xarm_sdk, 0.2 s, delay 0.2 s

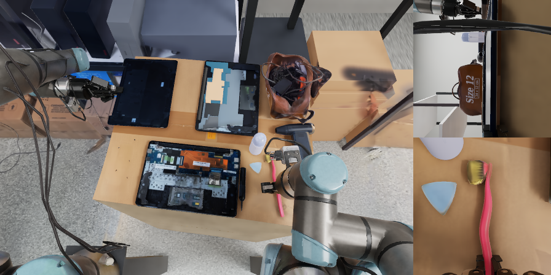R 236 -199 15, 12 1 -99, 7 -100 -1, 9. L 588 320 3, -6 -100 0, -1 0 -100, 7. Camera 68 1 762, 41 1 -91, 1 -100 -1
right.set_servo_cartesian([236.3, -199.1, 14.8, -179.7, -6.7, 4.2])
right.set_gripper_position(92)
left.set_servo_cartesian([588.1, 319.8, 2.8, -90.2, -0.6, 176.7])
left.set_gripper_position(70)

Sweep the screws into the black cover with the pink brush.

right.set_servo_cartesian([233.6, -201.2, 44.6, -179.6, -6.7, 4.3])
right.set_gripper_position(0)
left.set_servo_cartesian([583.9, 330.5, 24.6, -90.2, -0.2, 176.7])
left.set_gripper_position(1)
